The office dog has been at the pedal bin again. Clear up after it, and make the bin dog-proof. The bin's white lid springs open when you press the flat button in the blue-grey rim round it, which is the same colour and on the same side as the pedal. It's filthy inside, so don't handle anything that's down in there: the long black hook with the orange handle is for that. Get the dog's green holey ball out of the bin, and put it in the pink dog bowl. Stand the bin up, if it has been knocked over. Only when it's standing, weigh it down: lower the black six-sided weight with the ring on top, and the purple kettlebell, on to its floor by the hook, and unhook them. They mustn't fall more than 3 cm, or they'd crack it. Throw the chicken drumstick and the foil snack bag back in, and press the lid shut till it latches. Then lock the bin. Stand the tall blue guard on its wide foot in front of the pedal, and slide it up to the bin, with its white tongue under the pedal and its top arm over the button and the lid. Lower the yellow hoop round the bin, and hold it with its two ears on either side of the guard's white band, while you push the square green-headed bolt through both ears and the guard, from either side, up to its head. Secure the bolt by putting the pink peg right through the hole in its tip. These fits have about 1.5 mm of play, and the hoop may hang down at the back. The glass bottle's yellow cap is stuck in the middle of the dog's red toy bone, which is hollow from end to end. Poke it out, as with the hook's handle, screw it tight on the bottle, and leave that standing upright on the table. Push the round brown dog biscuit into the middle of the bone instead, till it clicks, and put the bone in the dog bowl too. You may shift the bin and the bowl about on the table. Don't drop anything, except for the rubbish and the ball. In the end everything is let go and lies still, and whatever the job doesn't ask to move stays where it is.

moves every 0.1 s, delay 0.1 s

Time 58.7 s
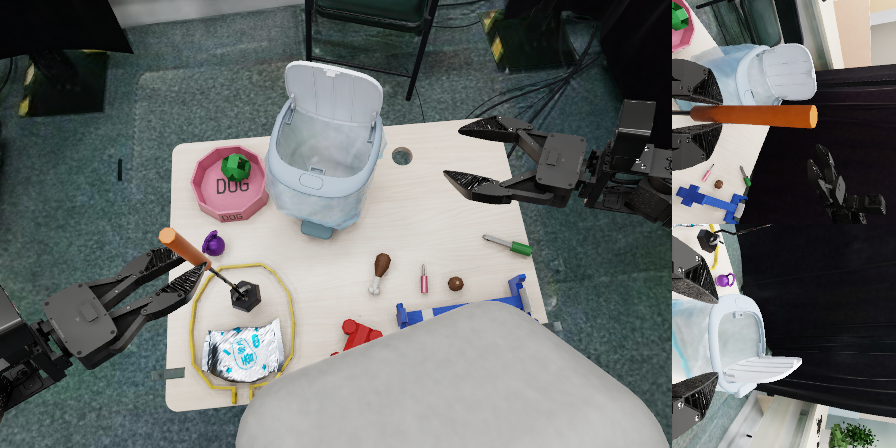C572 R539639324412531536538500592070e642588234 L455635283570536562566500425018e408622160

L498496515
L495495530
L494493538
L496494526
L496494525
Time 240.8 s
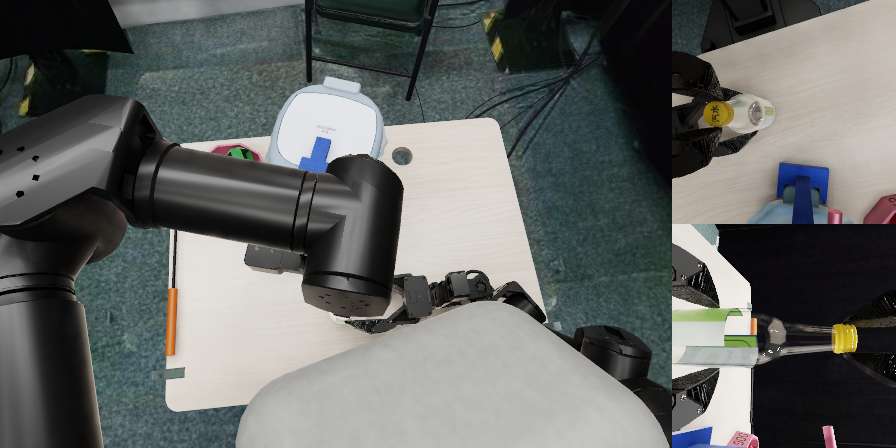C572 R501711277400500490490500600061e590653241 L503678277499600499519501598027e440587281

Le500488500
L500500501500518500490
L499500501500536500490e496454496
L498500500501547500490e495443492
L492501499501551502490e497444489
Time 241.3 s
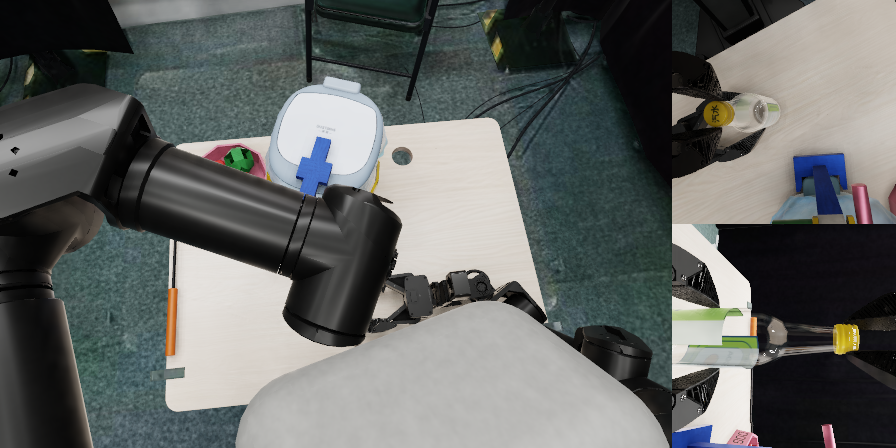C572 R501711277400500491491500600061e590653241 L505678278501600499537501593027e439579281

L487502501501547503490
L489501503501543502490
L491501503501524502490
L492501503501505502490
L495501503
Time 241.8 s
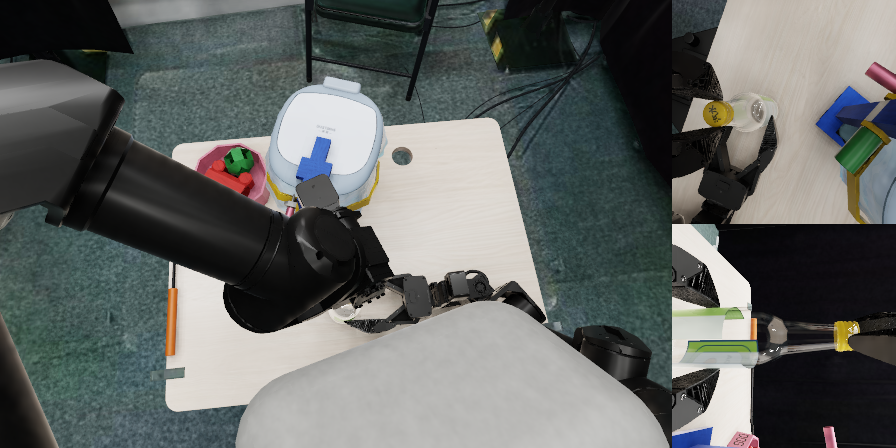C572 R501711277400501490490501600060e590653241 L504678277501600499591500542026e438560276

L496501503
L496501503
L496500503
L496500503
L496501503
L496502503
L496502503
L496502503501499502523
L496502503501499502523e498505502
L497502503500499501520e497506501
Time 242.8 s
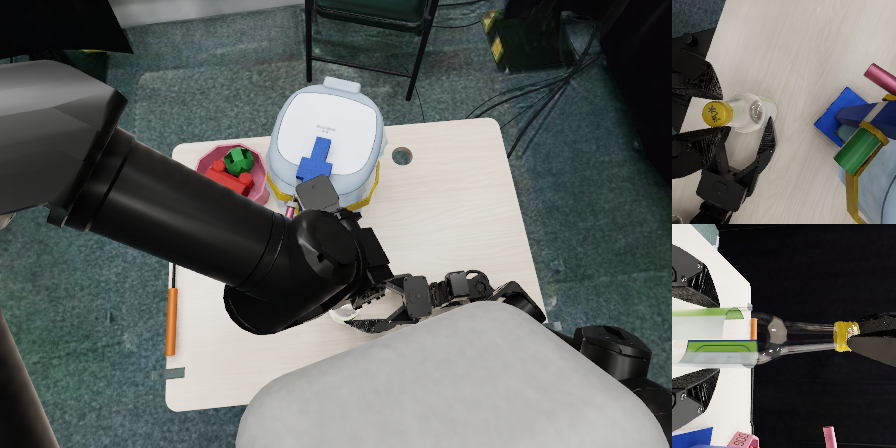C572 R501711277401500490490500599060e590653241 L503679277499600500591501542034e438560277

L500500500499500499508
hold
hold
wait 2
L499500501500491501500
L500500500500483501500
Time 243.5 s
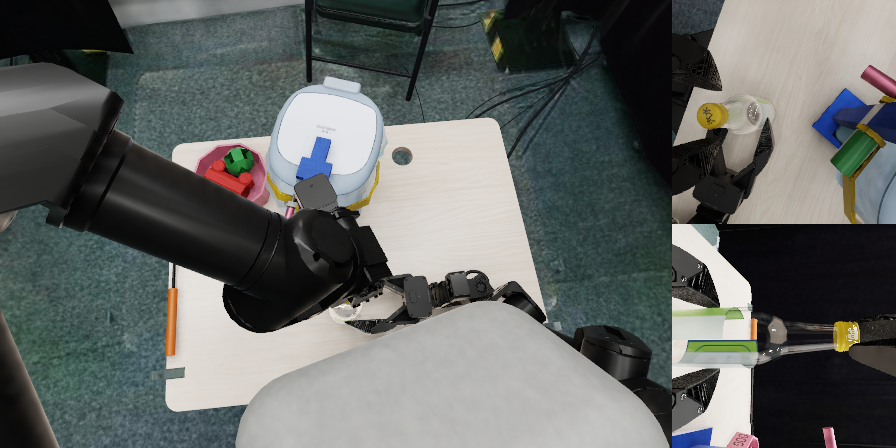C572 R501711277401501490490500599060e590653241 L502679278499600500590501544047e437562277

L503500498500481499500
L503500497500482499500
L502500498500481499500
L504499498500481499500e499526506
L504499498500481499500e499529506
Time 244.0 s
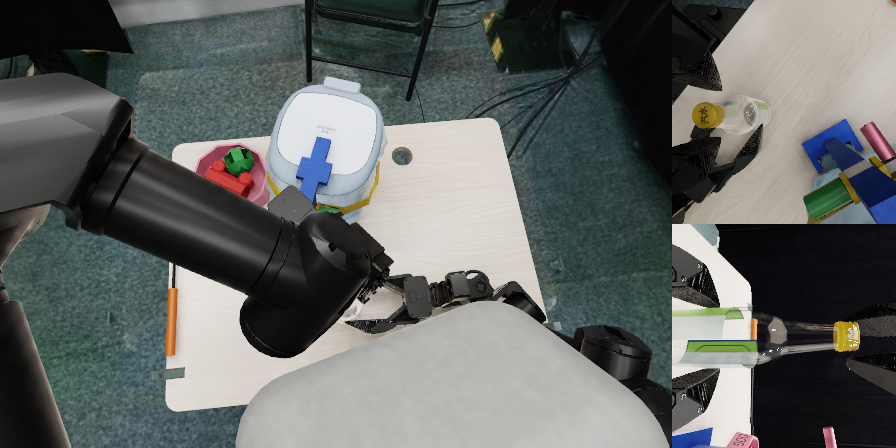C572 R501711277401501490490500599060e590653241 L502679278498600500570501572047e438568279

L505500497500481499500
L504500498500481499500
L505500498499481499500
L505500498499489499500
L505499498499496499500e503500500
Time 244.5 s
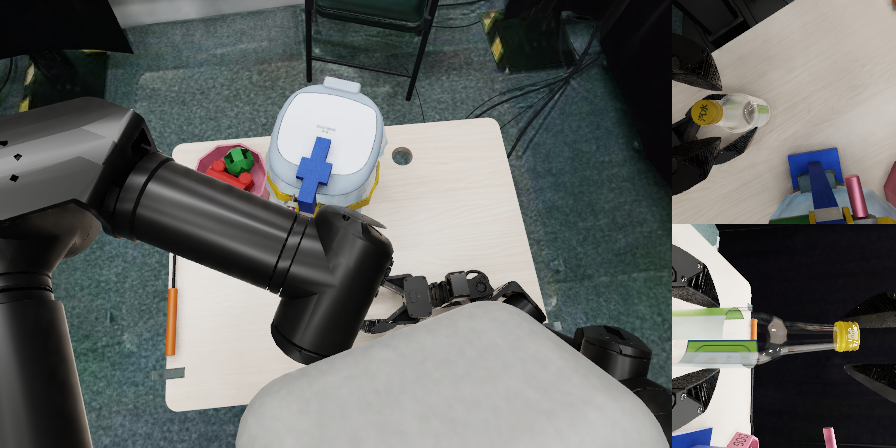C572 R501711277401501490490500599060e590653241 L502679278498600500543500590047e438581281

L502499498e502493500
L500499502
hold
hold
L502500499500501499500
L503500498
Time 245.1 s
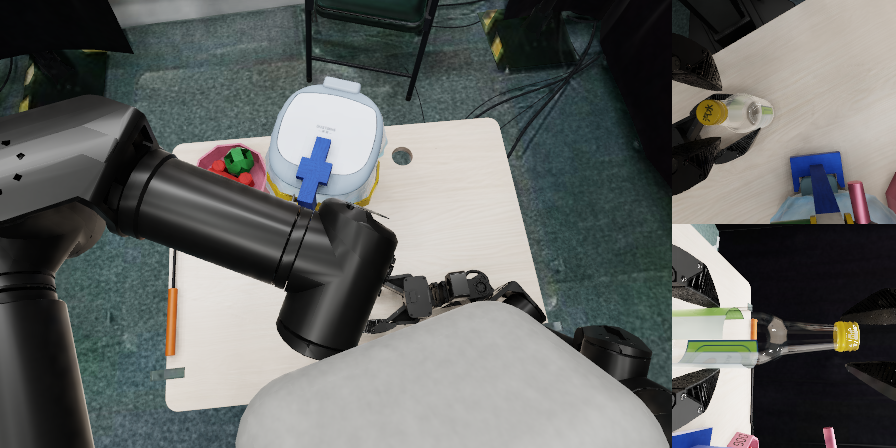C572 R501711277401501490490500599060e590653241 L503679277499600500541500591047e438581281

L503500497
L503500497e505487500
L503500497500501499460e504487500
L500499502501501500460
L499500500500500500462
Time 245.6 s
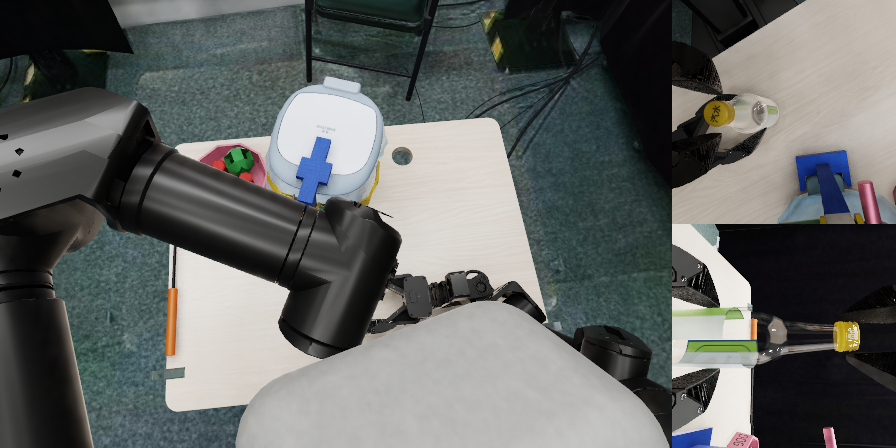C572 R501711277401501490490500599060e590653241 L504679276501600500542500591039e440579281

L499500500500500500474
L499500500500500500474
L499500500500500500474
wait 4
L500500500500518501490
L500500500500536501490
L496501499501544501490
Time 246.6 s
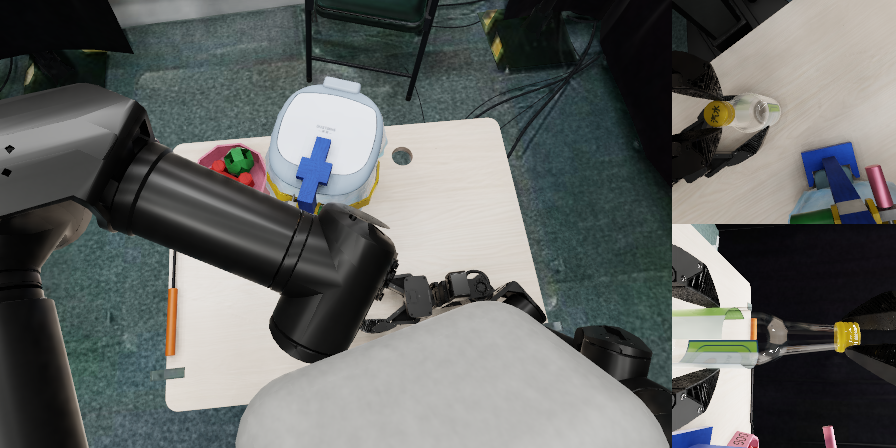C572 R501711277400500490490500600060e590653241 L505679277501600499557500582027e439574280

L493501500501543501490
L493501501501525502490
L493501502501506502490
L497501502
L498501502
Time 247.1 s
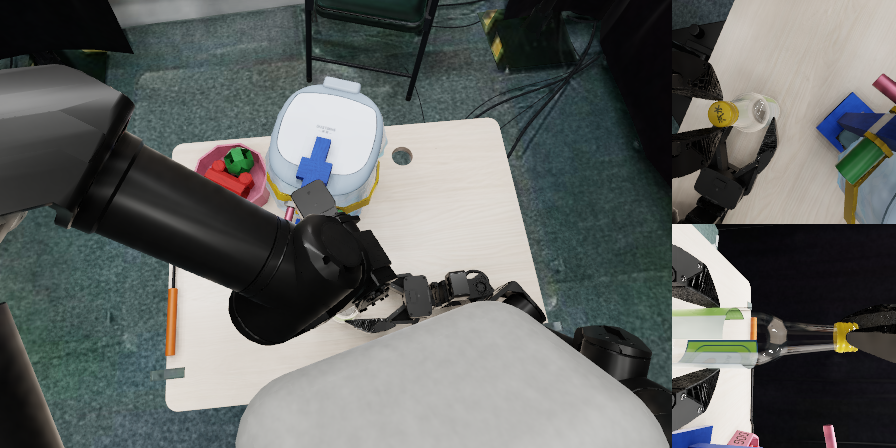C572 R501711277400500491491501600060e590653241 L505679276501600499587500548027e439561277

L499501502
L499501502
L498500502
L498500502
L499498502
L499496502
L499497502
L499498503e496503500
R501502500 L499499503e496504500
R501502500 L500499503
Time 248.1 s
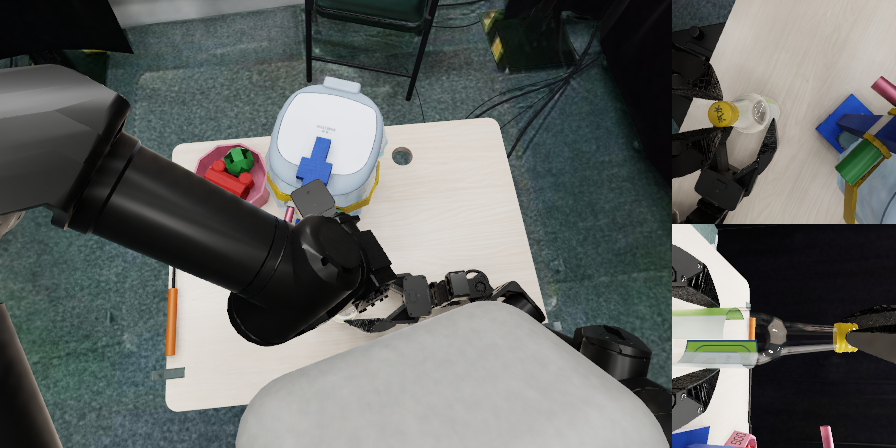C572 R500710277400500490490500600060e590653241 L504678276500600499588500548027e438561277

R501502500 L500499503
R502502500 L501499503
R502502500 L501499503
R501502500 L501499503
R501502500 L501499503
R501502500 L501499503
R501503500 L501502503
R502504500 L501504503
R501503500 L500503503500500500525
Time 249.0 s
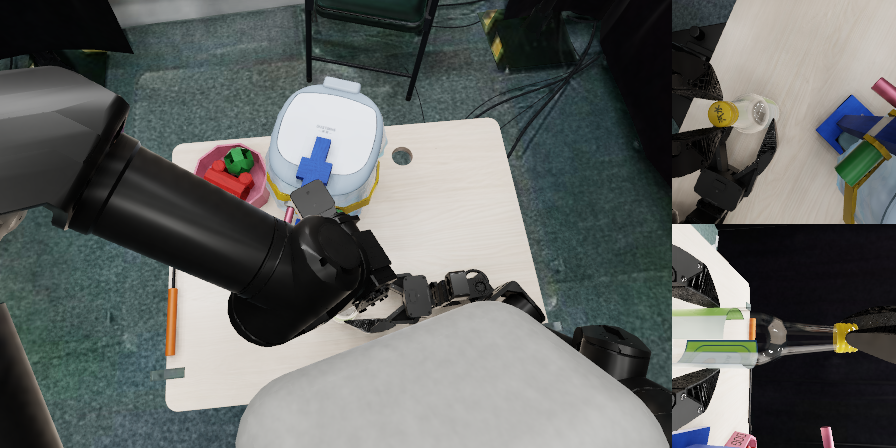C572 R501711277401500490490500599060e589653241 L504678276500600499587500549026e438562277

L500502502500500500525e497505501
L500501502500500500522e497505501
L501501496499500499509
L501501497
L501501496
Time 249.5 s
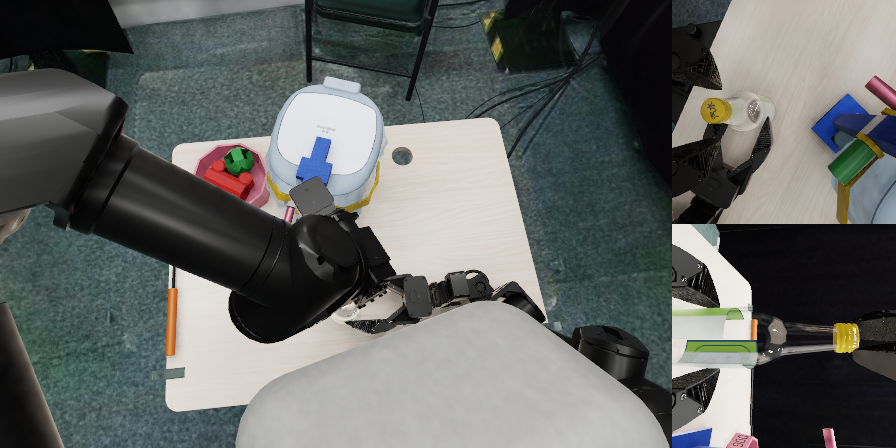C572 R501711277401500489489500599060e589653241 L504679277500600500587500549049e437563277

L501501496
L501501496
L501501497
L501501497
R501501501500501500533 L501501497
R501501501500501500533 L501501497
R500500501500500500531 L501500498
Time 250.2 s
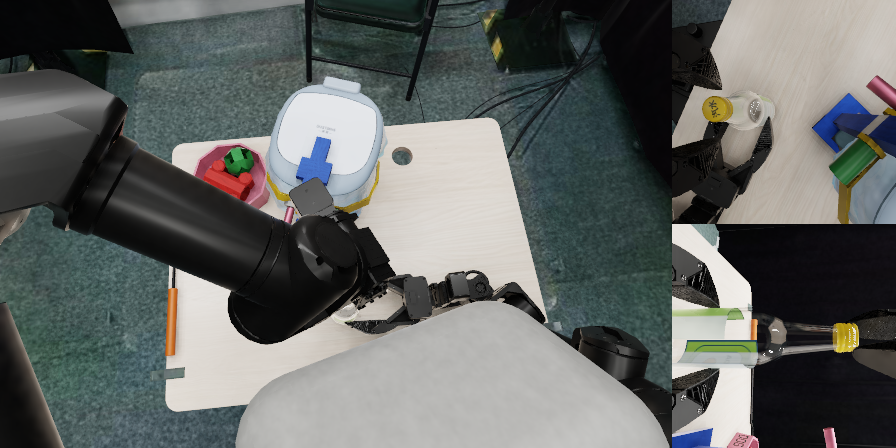C572 R501711277401500490490500599061e589653241 L504679277500600500587500549049e437564277

R499498502500500501517 L500500498
R499498502500500501505 L500500498
L500500498
L501501498
L501501498
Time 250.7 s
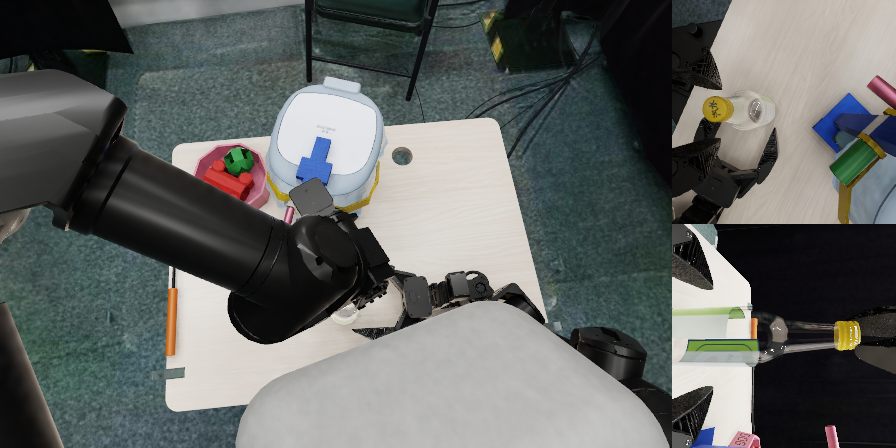C572 R501712277400500490490501600093e588653241 L504679277501600500587499549049e437564277

L500500498
hold
L500486498
L500472499
L497464501
L492464501
